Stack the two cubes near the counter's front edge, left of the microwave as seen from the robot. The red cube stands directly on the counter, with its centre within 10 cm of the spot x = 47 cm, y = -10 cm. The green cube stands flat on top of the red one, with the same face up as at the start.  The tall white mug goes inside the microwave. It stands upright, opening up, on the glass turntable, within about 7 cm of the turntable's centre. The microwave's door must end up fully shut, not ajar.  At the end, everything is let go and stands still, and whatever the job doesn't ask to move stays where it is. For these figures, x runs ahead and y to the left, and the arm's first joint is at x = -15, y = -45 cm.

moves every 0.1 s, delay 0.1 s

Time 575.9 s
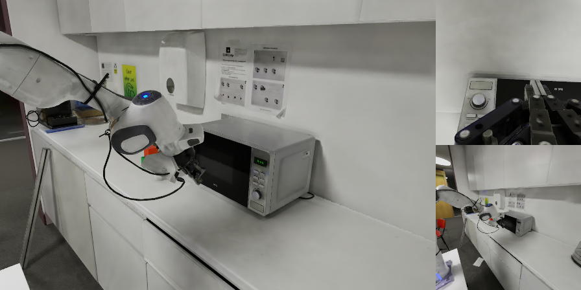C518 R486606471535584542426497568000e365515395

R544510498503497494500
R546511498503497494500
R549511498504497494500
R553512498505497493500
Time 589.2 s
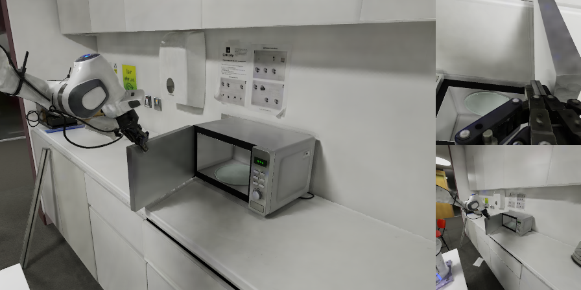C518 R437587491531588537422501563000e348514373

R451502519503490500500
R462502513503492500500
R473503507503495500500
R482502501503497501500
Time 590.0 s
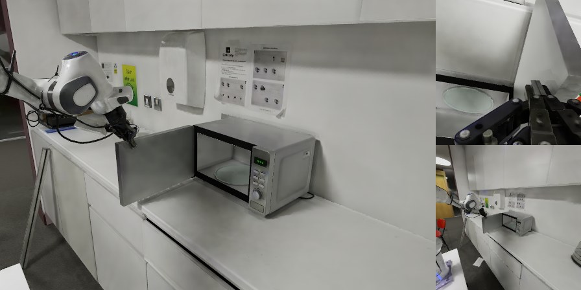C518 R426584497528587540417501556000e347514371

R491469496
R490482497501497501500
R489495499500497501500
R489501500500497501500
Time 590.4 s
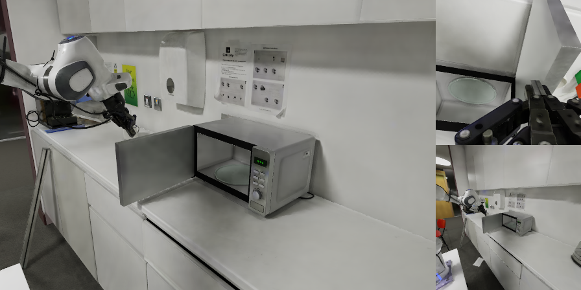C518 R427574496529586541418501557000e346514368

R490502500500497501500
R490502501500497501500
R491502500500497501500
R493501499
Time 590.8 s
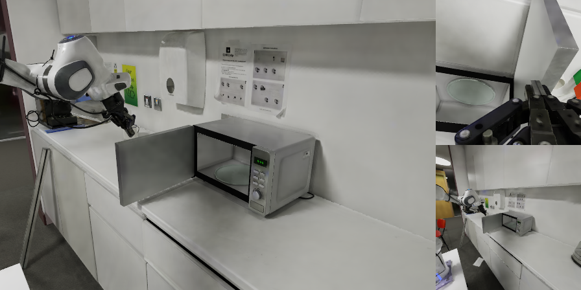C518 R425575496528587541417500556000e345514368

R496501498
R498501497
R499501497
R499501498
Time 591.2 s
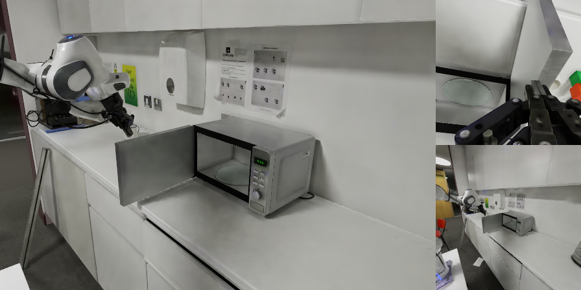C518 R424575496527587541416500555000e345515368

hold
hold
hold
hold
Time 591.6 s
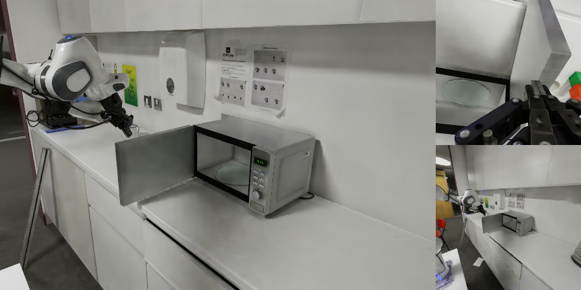C518 R424575496527587541416500555000e345515367

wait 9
R500499515501504499540
R498498530502507498540
R497498544503511498540
R499498553502513497540
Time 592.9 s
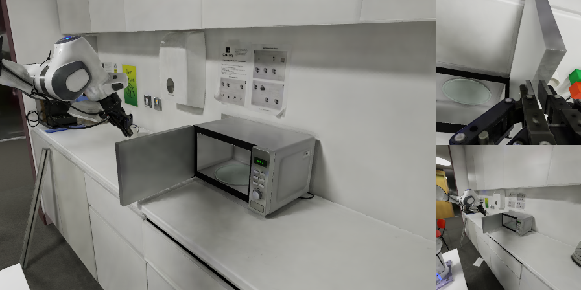C518 R422575499528586542418499557017e345514369

R502497557502514497540
R505497547501512497540
R506497548502512497540
R507496549502513497538
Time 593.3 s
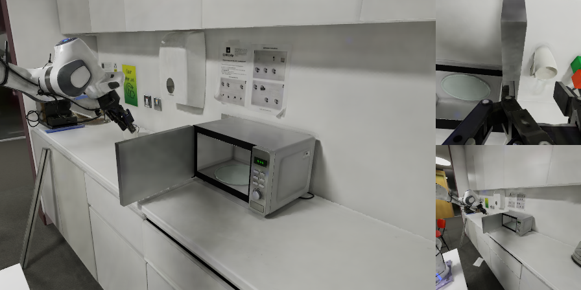C518 R420575512534585540424499565054e346513379

R505496553502514496529
R505496546502512497520
R504502546502513497510
R505507546502515497500
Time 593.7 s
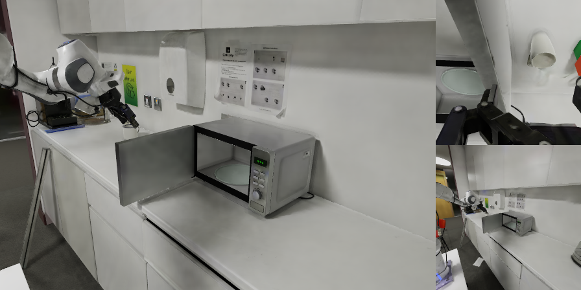C518 R419574524540583539431499573087e349513390

R504510549502516496500
R503509542501514497500
R503516540501514496500
R504521538502515495500
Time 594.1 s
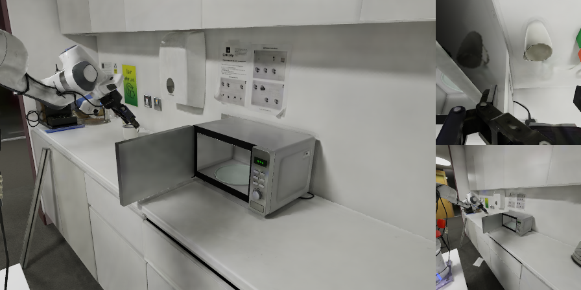C518 R418578536547581535440499580087e353515400

R503527539502516494500
R502523534502513495500
R501527532502513495500
R501530530502514494500
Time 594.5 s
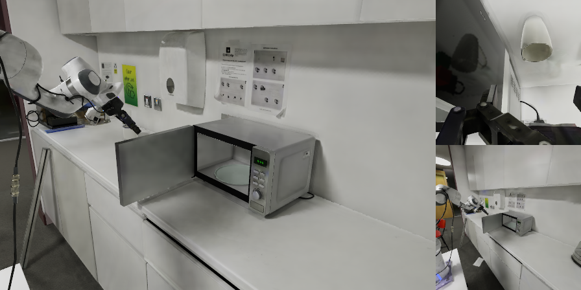C518 R418586544554578531450500587087e357518410

R500535529503515494500
R499529526502512494500
R501532525503511494500
R504533523503510492500
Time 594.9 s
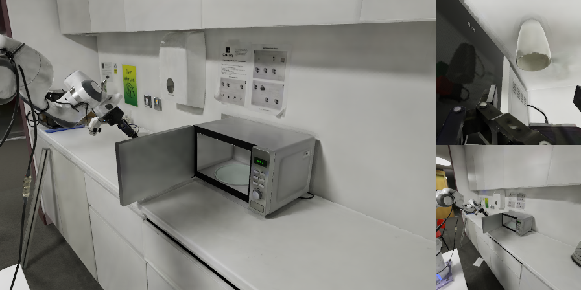C518 R418597550560576526460500592087e360522419

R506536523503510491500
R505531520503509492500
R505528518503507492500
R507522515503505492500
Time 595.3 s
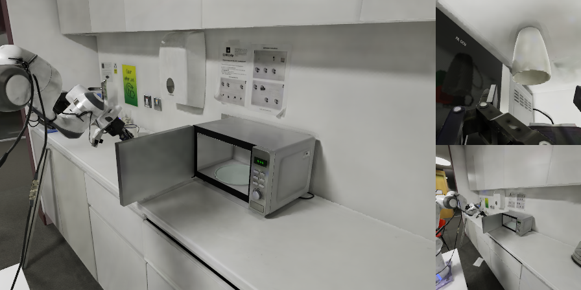C518 R419608554565573522467500595087e362526427

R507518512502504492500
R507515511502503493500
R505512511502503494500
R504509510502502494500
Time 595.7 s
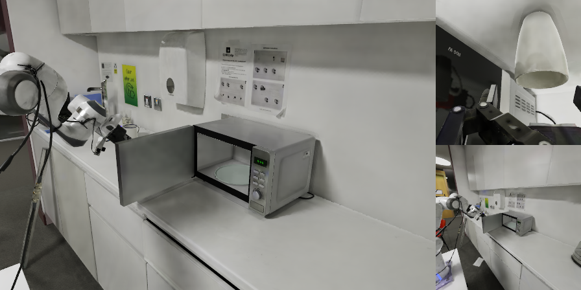C518 R420615555568570521470500595087e363529431

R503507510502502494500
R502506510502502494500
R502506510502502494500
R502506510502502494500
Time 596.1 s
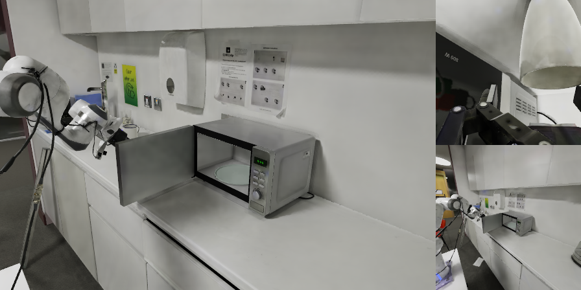C518 R421619556570568521471500596087e363531433

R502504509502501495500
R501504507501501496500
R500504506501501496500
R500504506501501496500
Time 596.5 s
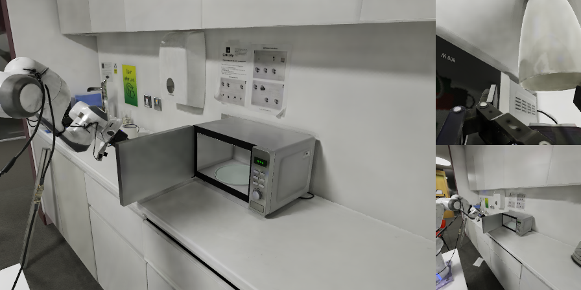C518 R422619557571567521471500596087e363532434

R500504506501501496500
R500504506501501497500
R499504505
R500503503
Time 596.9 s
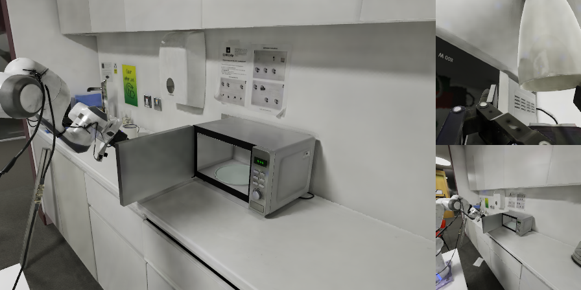C518 R422619558572566522472499596087e363532435

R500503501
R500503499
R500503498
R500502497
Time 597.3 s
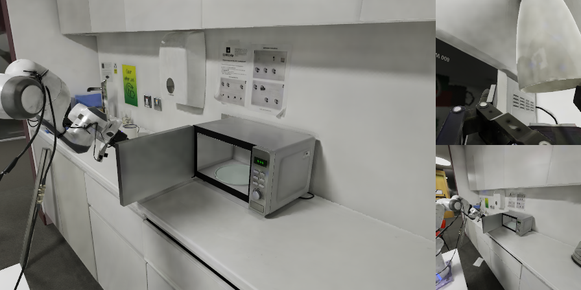C518 R422620559573564522472499596087e362533436

R500502497
R500499497
R500496497
R499492497
R497488497
R491484497
R485480496
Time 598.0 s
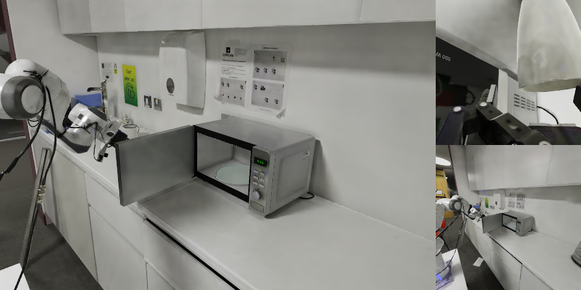C518 R422619559574564521473500596087e362533436

R473480493
R464482490
R459487487
R460492484
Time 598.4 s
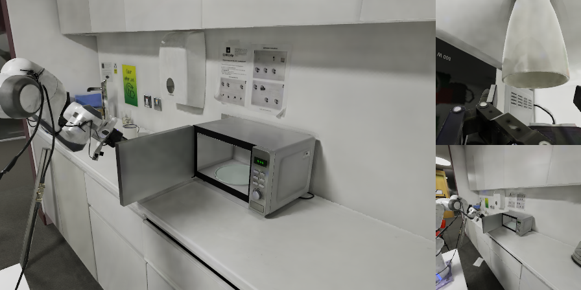C518 R416618559574564521472500596087e360532436

R466495483
R474495483
R481495484
R485495485
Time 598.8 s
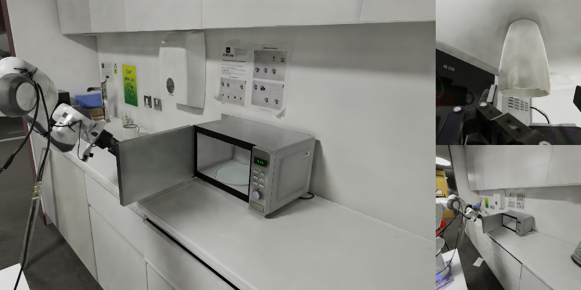C518 R407620558574564521472501596087e357531435

R487494486
R487494487
R487493487
R487493488
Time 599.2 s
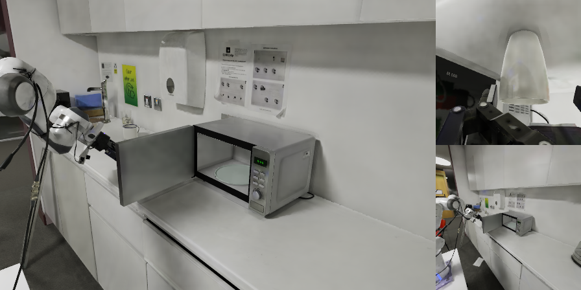C518 R404622557574564521472501596087e357531435

R487493488
R490491489
R493489490
R495487490
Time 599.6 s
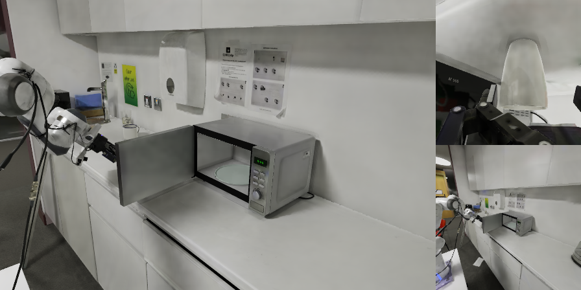C518 R401624556574564521472501596087e356531435

R496487491
R496488491
R497492493
R499497495
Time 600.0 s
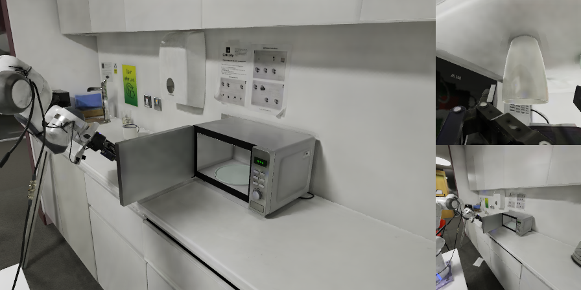C518 R401621555574564521472500596087e355530433

R501501497
R502503500
R501504502
R500503503
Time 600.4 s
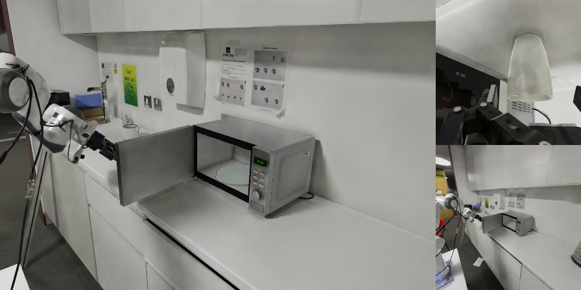C518 R400620553574564521473500596087e355528431

R499502504
R499502504
R500502504
R500502504
R500502504
R500501504
R500501504
R500500504
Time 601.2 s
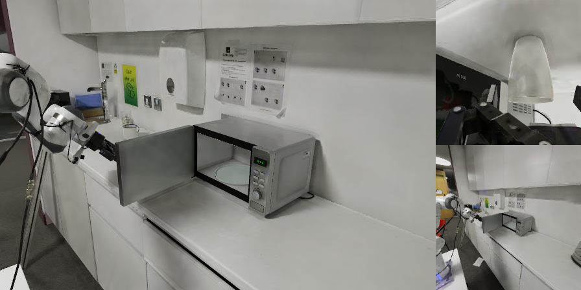C518 R400620553573565521473500596087e355528432

R500500504
R500500503
R500500502
hold
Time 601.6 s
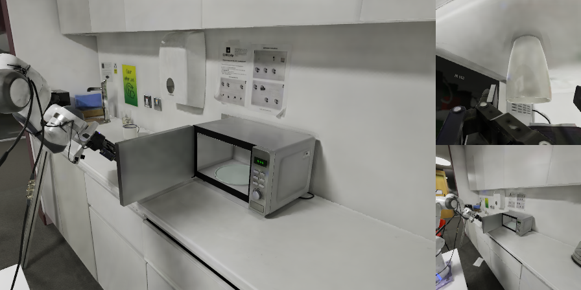C518 R400620554573565521473499596087e356529432

hold
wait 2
R512509503500499496500
R523518506501499493500
R528521507502499491500
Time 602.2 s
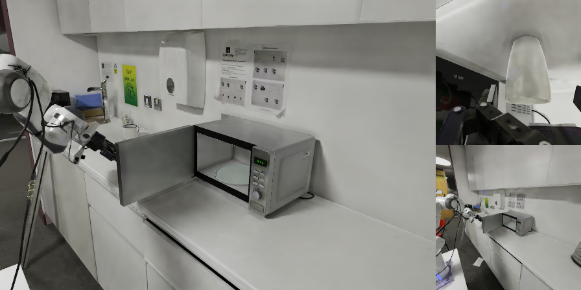C518 R400621554573565521473500596087e356529432

R532525510503500492500
R532526511504500493500
R530523513503500494500
R529521513503500496500
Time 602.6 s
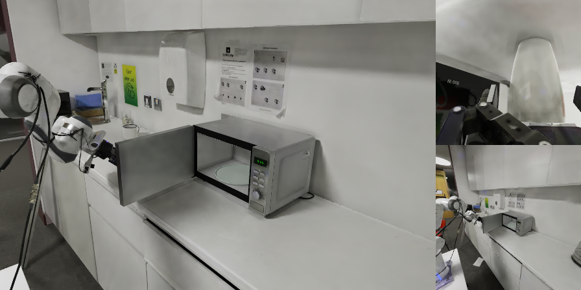C518 R410629555578559522472501596087e358533437

R520513511503499497500
R512505509503499498500
R505499506503499498500
R502496505502500498500
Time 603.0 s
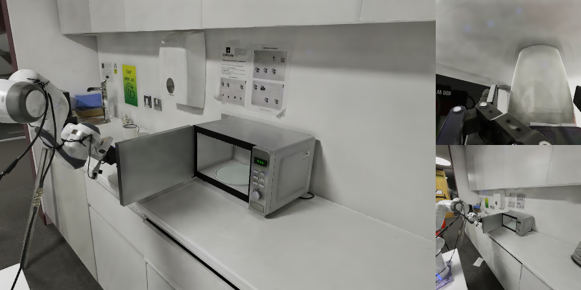C518 R416634557578558522472501596087e360537441

R501496503502500498460
R501497503502500498460
R501498502502500498460
R500499501501500499460
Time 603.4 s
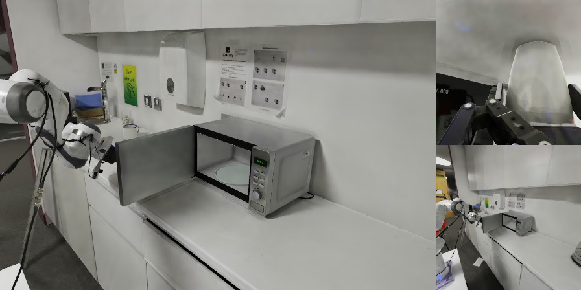C518 R416634558579557523472501596074e360537441

R500500500500500499460
R499500500500500499460
R499500499500500499460
hold
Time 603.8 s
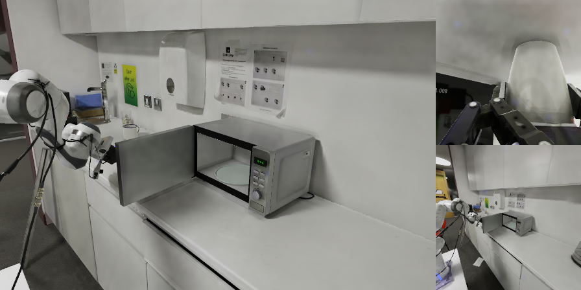C518 R416633559579556524472500596067e360537441

hold
hold
hold
R500487498
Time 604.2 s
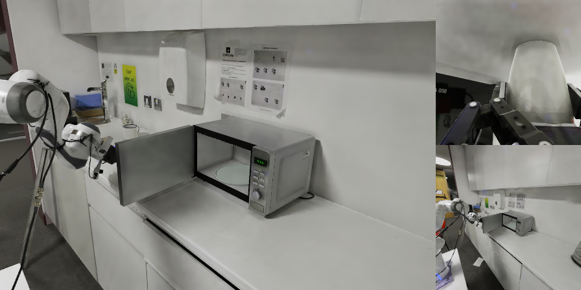C518 R416633559579556524472500596067e360537441

R500475498
R500463498
R501451498
R500458496
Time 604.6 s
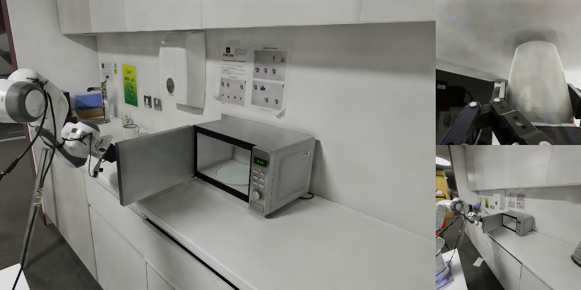C518 R416630560580555524472499596067e359537441

R500469494
R499481493
R499490493497500501490
R499492493496500501490
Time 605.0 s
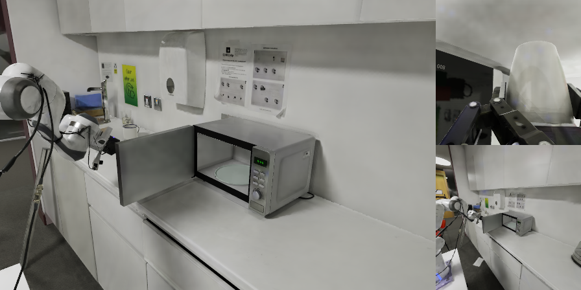C518 R416623560580555525472497596067e359534438

R499492493496500501490
R499492493
R499492495
R499495496
